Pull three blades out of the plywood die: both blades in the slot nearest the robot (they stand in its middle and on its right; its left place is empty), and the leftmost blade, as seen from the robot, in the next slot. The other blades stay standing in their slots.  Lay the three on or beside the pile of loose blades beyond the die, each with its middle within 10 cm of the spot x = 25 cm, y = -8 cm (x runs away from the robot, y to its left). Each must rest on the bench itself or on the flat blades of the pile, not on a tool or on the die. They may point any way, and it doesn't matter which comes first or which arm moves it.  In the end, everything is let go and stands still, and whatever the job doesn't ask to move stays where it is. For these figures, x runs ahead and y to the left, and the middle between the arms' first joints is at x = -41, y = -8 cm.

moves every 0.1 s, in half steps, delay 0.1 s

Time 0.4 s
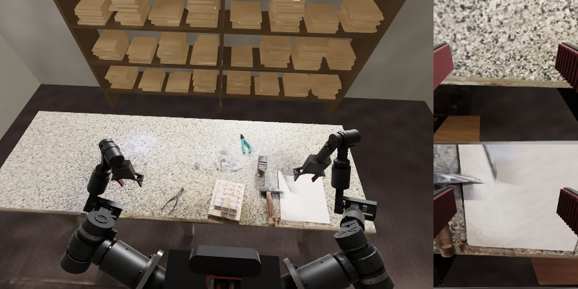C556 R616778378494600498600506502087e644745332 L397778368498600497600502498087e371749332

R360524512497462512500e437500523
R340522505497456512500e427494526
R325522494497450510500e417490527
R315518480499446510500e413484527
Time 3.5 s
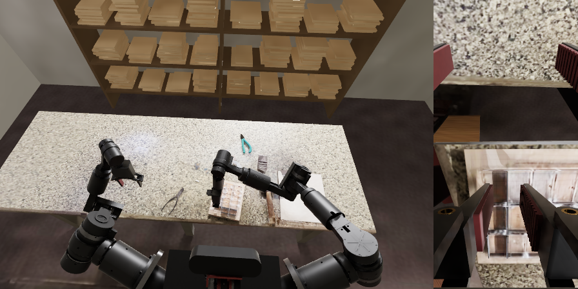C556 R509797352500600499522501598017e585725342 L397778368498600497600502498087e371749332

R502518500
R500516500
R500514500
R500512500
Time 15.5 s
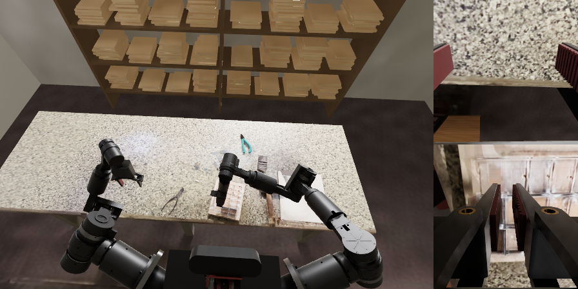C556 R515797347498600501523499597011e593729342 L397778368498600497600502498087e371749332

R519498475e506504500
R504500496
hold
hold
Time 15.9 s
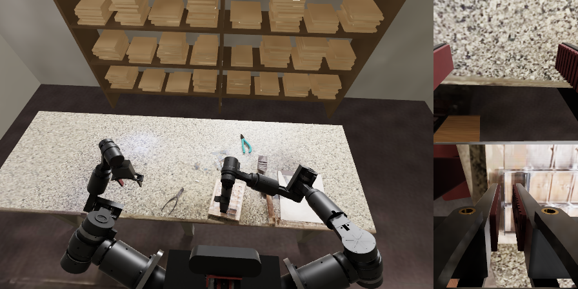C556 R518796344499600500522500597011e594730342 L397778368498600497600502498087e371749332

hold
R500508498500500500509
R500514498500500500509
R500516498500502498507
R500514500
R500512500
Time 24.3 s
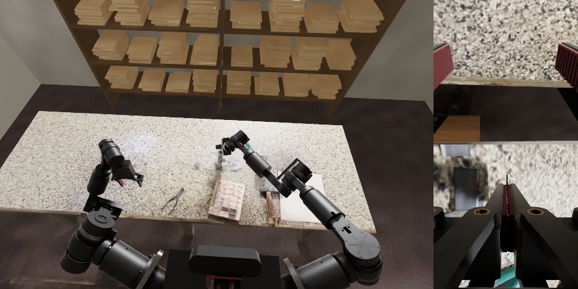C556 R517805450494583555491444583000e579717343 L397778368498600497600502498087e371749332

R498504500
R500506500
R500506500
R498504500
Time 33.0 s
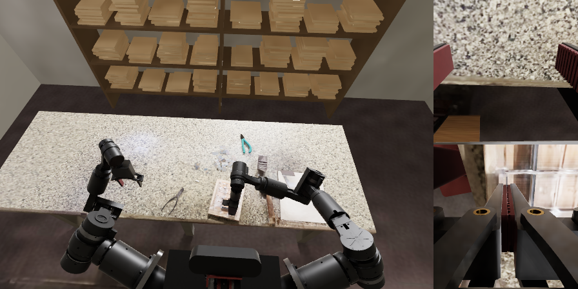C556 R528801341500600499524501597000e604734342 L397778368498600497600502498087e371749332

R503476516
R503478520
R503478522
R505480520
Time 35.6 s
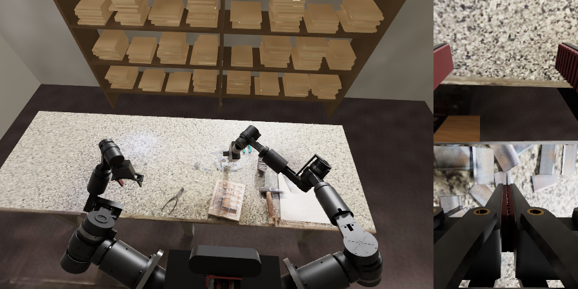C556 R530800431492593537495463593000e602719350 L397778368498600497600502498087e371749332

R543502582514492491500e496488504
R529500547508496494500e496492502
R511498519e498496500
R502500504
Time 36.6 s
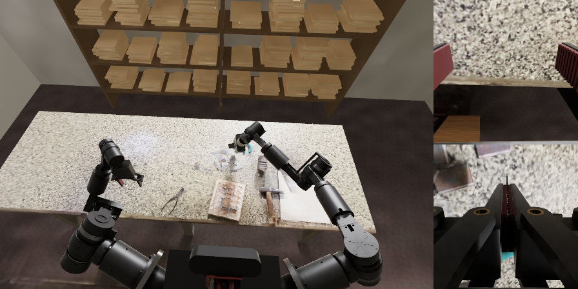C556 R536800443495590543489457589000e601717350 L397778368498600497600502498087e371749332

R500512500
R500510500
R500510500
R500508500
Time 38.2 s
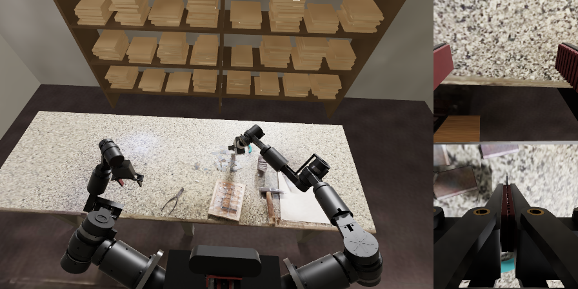C556 R536805443495590543490457589000e600719349 L397778368498600497600502498087e371749332

R500506500
R500506500
hold
hold
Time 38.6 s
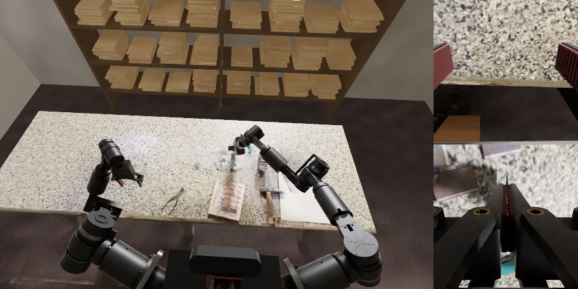C556 R536806443495590543490457590000e600719349 L397778368498600497600502498087e371749332

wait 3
R500500500500500500518
R500498500500500500518
R500492498500500500515
R502486494
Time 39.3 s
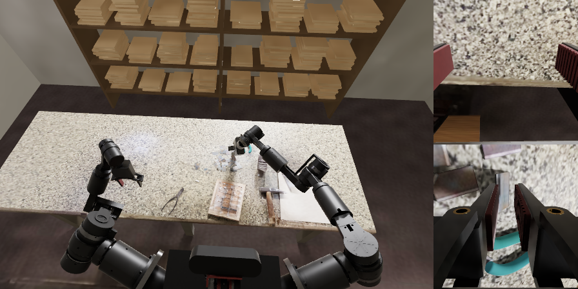C556 R535806443494590543489456589017e600719349 L397778368498600497600502498087e371749332

R501480490
R503478490
R501476490
R503474490
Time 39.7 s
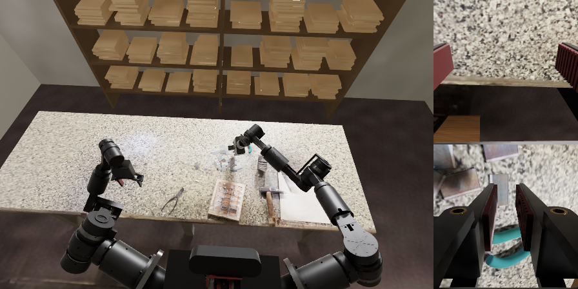C556 R535802441494590543489456589017e602718350 L397778368498600497600502498087e371749332

R501472490
R501472490
R501474490
R504474492
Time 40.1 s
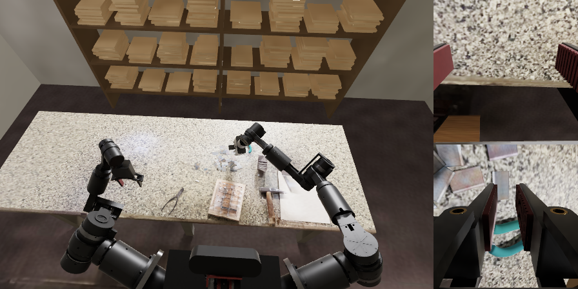C556 R536797438494590543489457590017e605718351 L397778368498600497600502498087e371749332

R504472492
R501472490
R501472490
R501472490
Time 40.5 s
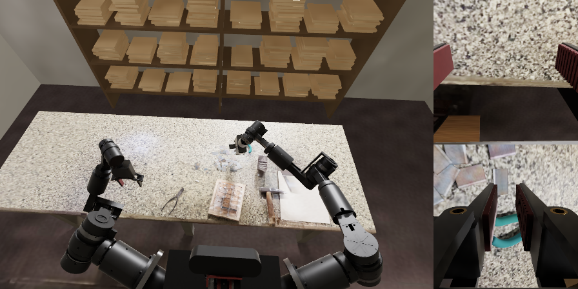C556 R536791436494590543489457590017e607716351 L397778368498600497600502498087e371749332

R502484494
R500496500
hold
hold
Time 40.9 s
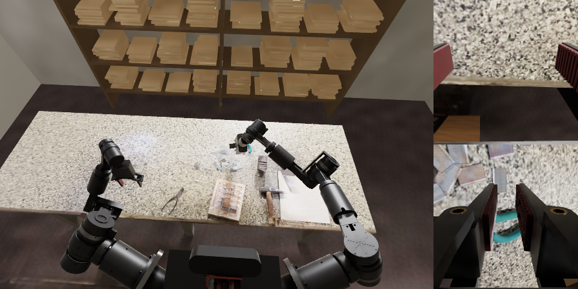C556 R537789436494590543489457589017e608716352 L397778368498600497600502498087e371749332

hold
hold
hold
hold
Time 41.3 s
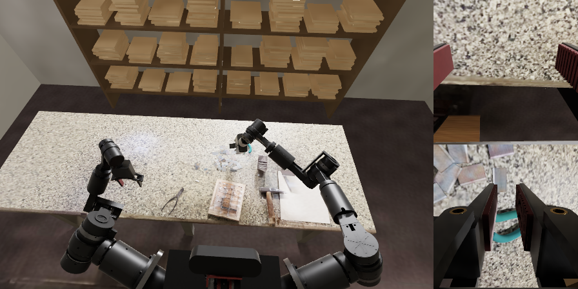C556 R537789436494590543489457589017e608716352 L397778368498600497600502498087e371749332

hold
hold
hold
hold
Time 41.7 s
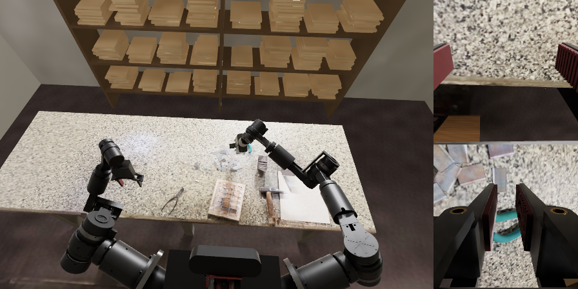C556 R537789436494590543489457589017e608716352 L397778368498600497600502498087e371749332

hold
hold
hold
hold
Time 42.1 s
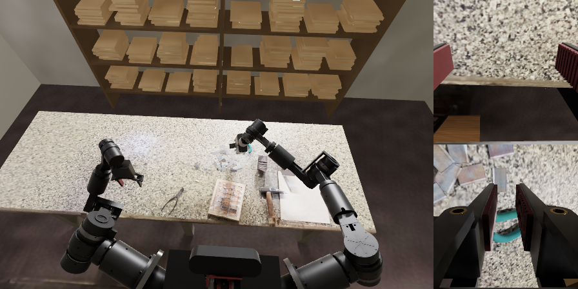C556 R537789436494590543489457589017e608716352 L397778368498600497600502498087e371749332

done
